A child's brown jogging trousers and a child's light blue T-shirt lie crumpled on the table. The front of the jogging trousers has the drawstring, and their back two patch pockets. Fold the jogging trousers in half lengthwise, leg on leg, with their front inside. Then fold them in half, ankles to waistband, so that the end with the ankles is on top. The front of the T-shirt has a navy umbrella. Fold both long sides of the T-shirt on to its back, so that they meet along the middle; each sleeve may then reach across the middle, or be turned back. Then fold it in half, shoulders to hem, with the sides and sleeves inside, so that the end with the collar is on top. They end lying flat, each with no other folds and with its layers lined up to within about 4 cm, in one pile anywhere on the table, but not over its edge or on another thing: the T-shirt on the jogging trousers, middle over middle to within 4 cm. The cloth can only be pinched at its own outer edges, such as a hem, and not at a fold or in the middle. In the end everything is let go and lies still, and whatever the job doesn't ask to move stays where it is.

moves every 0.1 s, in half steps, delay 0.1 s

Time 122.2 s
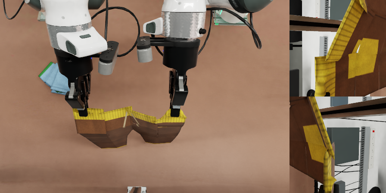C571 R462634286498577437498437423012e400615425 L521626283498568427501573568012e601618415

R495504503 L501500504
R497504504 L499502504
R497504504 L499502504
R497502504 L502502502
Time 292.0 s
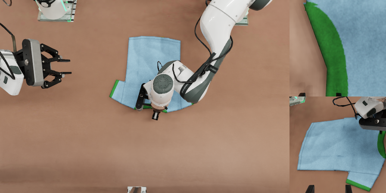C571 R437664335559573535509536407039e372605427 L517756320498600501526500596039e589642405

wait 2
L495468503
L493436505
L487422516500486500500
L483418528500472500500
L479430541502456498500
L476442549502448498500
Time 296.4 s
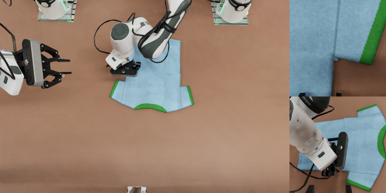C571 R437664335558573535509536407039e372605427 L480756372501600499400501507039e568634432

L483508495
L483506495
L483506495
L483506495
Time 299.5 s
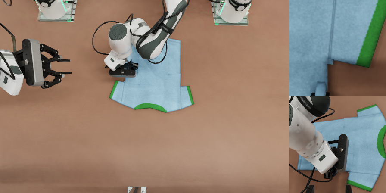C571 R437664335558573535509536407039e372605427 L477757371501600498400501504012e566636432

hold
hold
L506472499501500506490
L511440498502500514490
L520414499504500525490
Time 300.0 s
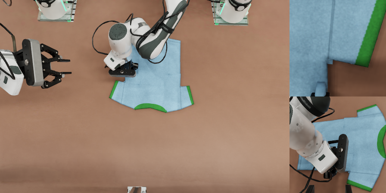C571 R437664335558573535509536407039e372605427 L477755371500600498400500505012e567634432

L535400500502500535490
L550398504503500541490
L561402510503500543490
L573414514503498545490
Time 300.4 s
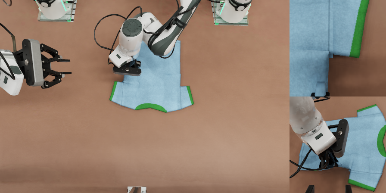C571 R437664335558573535509536407039e372605427 L478741369482598501402482505012e576623432

L577426512503498547490
L581444511501498547490
L586456508499498544490
L590476505499496544490
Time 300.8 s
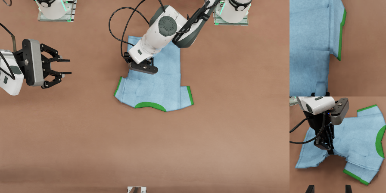C571 R437664335558573535509536407039e372605427 L486730369457590504410457505012e591611432

L591490503499496544490
L591514499500496540490
L590532494498496536490
L578550492499496528490
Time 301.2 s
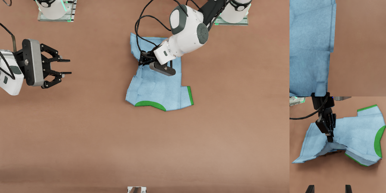C571 R437664335558573535509536407039e372605427 L498728370435576505424435504012e603606430

L561556496501498520490
L545556497502498514490
L525544498503498509490
L514542498
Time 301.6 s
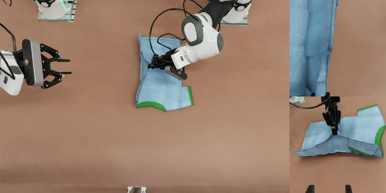C571 R437664335558573535509536407039e372605427 L508734369427568504432427505012e608606426

L511538498
L511538498
L511536496
L511536494
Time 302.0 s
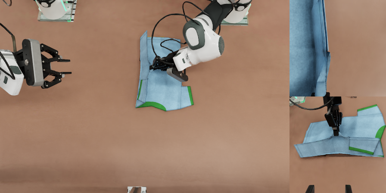C571 R437664335558573535509536407039e372605427 L509738370426567505433426505012e608608423

L511534492
L511534492
L511534492
L509530491
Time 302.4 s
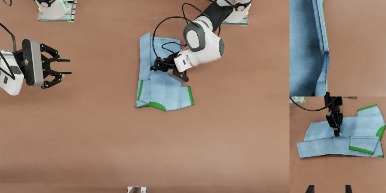C571 R437664335558573535509536407039e372605427 L510741370426567505433426505012e608609422

L508524489
L506520489
L504518488
L504516488
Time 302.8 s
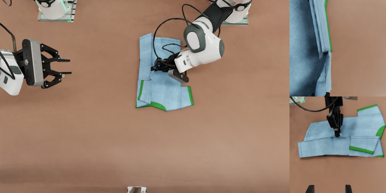C571 R437664335558573535509536407039e372605427 L511742370426567505433426505012e608610421

L504516488
L504516488
L502512490
L499508492
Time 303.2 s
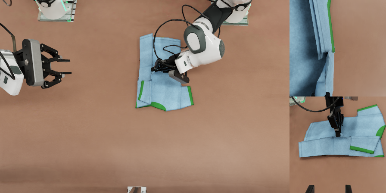C571 R437664335558573535509536407039e372605427 L511743370426567505433426503012e608610420

L499502494
hold
hold
hold
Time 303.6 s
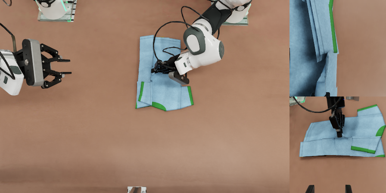C571 R437664335558573535509536407039e372605427 L511744369426567504433426503012e608611419

hold
hold
hold
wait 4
L502498502500500500527
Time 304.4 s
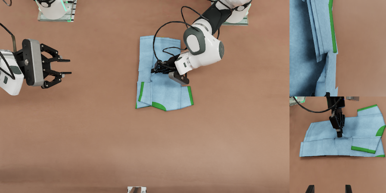C571 R437664335558573535509536407039e372605427 L511744369426567504433426503012e608611419

L502498502500500500527
L502498502500500500527
L502498502500500500518
hold
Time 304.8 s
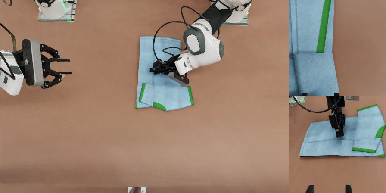C571 R437664335558573535509536407039e372605427 L511744369426567504433426503036e608611419

hold
hold
hold
hold
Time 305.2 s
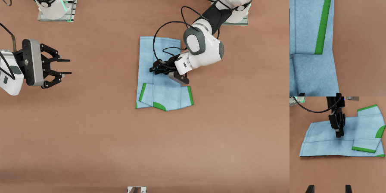C571 R437664335558573535509536407039e372605427 L511744368426567504433426503039e608611419

hold
hold
L501500504
L526478502
L551456500
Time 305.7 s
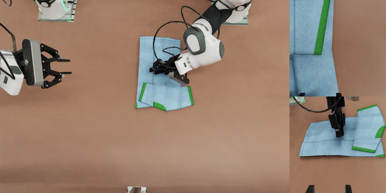C571 R437664335558573535509536407039e372605427 L511744368426567504433426503039e608610420

L567440499499500484500
L575432500499500467500
L576438506499502453500
L576446508498500447500
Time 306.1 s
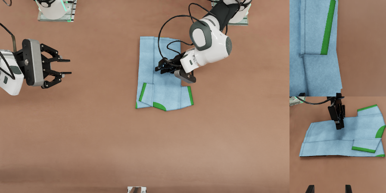C571 R437664335558573535509536407039e372605427 L519737367431573503428431504039e611605427

L578466509497498443500
L582484505497496443500
L587502502495496442500
L591516499495496442500
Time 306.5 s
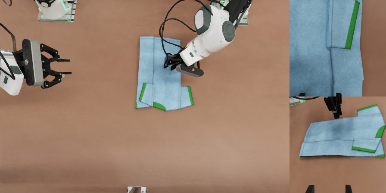C571 R437664335558573535509536407039e372605427 L531731367454589502412454505039e612598439

L580532497497498443500
L567542497497498443500
L552558494497498445500
L540570492494498446500
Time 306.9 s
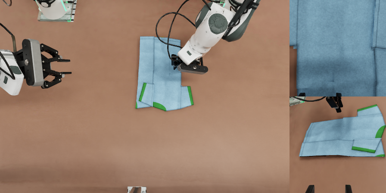C571 R437664335558573535509536407039e372605427 L544735368481598500402481504039e611597442

L520582487496498463500
L505586479498498477500
L500582474498500488500
L497562469497500491500
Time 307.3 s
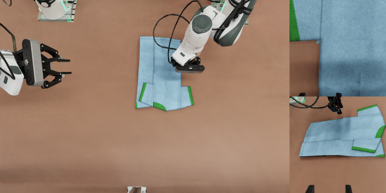C571 R437664335558573535509536407039e372605427 L549743371498600500400498504039e608599439

L493554468495500493500
L488544472495500495500
L488540474495500495500
L488540476495500495500
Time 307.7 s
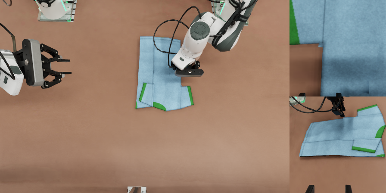C571 R437664335558573535509536407039e372605427 L550749370499600501400499503039e605602435

L488540476495500495500
L488540476495500495500
L488540476495502495500
L488538476495502495500
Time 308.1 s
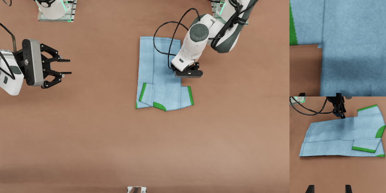C571 R437664335559573535509536407039e372605427 L550752370499600501400499503039e604603433

L488532476495502495500
L488526476495500495500
L488522476495500495500
L488518476495500495500
